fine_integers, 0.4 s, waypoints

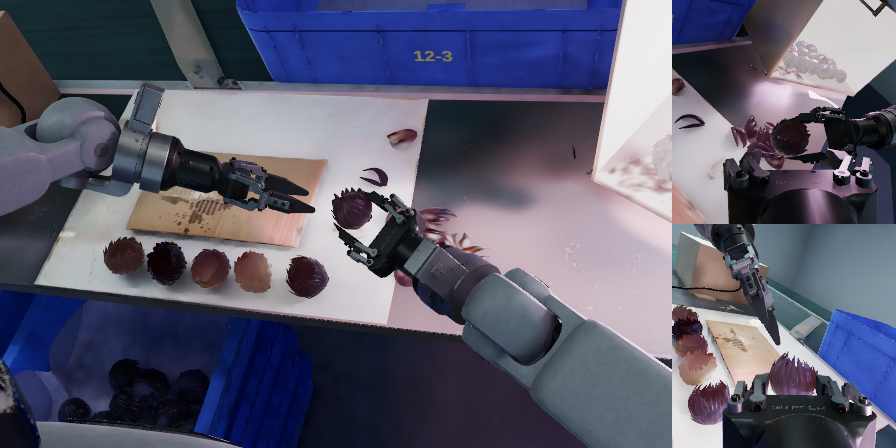R 502 20 131, 66 71 -26, 75 -58 32, 52. L 496 72 164, 7 -86 -50, -74 -38 55, 78. Camera -5 -186 858, 54 25 -81, 15 -97 -20
50247,2020,13065,-19076,-12601,-17023,5161,49567,7160,16366,19797,-8384,5671,7841

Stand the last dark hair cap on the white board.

50246,2021,13069,-19063,-12597,-17027,1114,50280,2282,13443,19795,-8391,5677,7966
